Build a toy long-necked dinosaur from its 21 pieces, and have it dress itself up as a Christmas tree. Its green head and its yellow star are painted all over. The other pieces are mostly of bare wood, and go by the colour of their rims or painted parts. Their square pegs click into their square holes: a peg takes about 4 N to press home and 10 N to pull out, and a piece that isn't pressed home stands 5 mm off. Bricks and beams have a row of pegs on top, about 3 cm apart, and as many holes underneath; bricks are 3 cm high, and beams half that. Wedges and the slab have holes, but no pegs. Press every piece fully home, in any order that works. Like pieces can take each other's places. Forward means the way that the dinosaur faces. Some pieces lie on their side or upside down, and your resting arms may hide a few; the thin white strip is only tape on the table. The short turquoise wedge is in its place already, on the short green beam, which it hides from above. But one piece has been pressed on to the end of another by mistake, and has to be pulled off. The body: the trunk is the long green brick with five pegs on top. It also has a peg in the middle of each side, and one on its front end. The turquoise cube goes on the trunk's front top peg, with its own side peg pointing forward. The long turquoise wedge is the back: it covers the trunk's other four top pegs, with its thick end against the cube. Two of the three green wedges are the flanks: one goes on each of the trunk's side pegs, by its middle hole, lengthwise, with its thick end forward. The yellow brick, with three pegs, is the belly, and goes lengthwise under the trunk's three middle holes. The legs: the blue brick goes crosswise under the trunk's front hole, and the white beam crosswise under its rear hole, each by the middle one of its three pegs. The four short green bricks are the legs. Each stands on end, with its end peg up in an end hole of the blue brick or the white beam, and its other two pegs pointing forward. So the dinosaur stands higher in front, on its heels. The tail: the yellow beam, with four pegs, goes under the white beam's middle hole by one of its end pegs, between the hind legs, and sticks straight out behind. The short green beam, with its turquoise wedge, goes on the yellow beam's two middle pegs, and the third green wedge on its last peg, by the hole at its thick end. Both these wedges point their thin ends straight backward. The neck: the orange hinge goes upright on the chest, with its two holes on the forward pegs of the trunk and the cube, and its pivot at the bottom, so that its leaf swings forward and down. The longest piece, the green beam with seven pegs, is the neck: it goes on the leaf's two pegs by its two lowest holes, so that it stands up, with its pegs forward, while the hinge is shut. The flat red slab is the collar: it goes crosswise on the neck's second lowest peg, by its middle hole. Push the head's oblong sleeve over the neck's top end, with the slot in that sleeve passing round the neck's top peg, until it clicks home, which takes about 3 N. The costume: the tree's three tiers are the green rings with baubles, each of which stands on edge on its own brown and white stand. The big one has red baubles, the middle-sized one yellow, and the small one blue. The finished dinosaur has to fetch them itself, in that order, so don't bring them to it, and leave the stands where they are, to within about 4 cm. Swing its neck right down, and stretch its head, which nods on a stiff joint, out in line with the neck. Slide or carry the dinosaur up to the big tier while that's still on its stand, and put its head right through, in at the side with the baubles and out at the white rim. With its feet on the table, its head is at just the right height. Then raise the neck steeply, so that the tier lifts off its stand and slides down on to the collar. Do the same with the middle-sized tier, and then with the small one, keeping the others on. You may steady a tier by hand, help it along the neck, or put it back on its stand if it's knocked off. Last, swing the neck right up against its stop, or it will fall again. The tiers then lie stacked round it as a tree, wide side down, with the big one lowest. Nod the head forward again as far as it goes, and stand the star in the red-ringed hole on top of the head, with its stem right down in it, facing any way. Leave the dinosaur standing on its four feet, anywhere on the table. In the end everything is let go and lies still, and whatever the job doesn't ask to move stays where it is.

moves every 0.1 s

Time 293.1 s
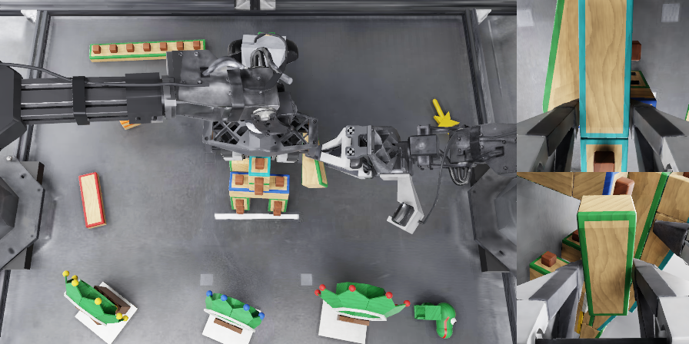C573 R519671309409540510460409495031 L500667308500600502600500495031

R496477519486499537490
R504477515485498534490
R505490513488499525490
R503503512492499517490
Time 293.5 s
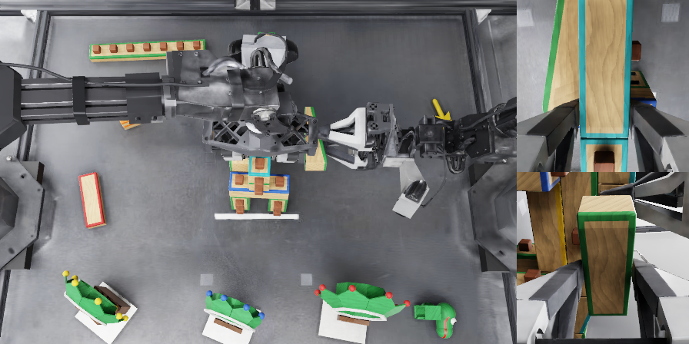C573 R519667313400507505494401509031 L500667308500600502600500495031

R500513510495500509490
R497514510499501505490
R497506508500501503490
R498499506
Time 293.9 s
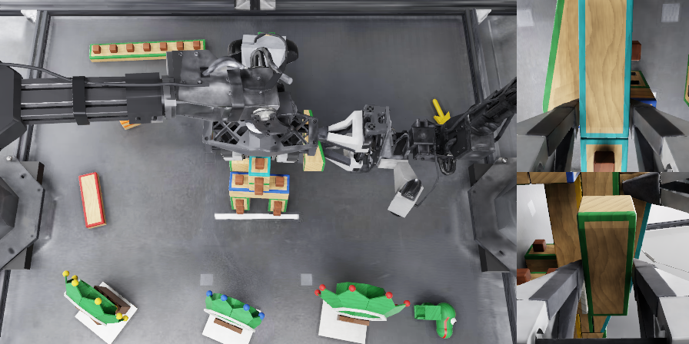C573 R519673315400503504498401513031 L500667308500600502600500495031

R498495506
R499495505
R499495505
R499496504
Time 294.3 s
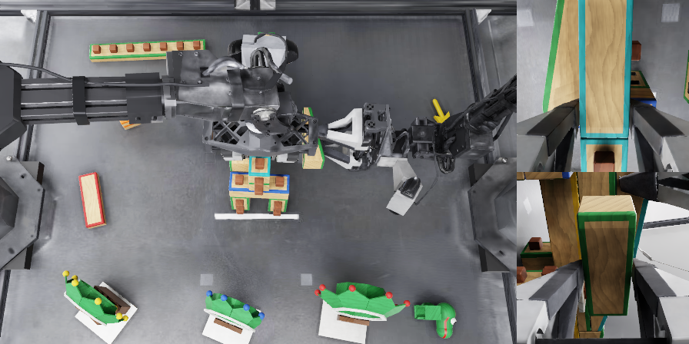C573 R519672316400502505499401512031 L500667308500600502600500495031

R500498502
hold
hold
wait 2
R493502495501501500490
